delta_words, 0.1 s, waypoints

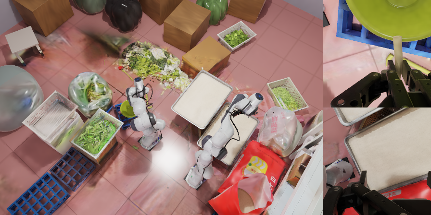R 649 1988 969, -22 98 5, 87 17 47, 88. L -176 2383 1321, 7 99 -10, -52 12 84, 15. Camera 2611, 1 89 46, 100 -1 0

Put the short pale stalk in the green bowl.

R up 1 tipaway 0 open 1 L left 77 up 1 near 39 tipaway 1 ccw 13 tipleft 1 close 15
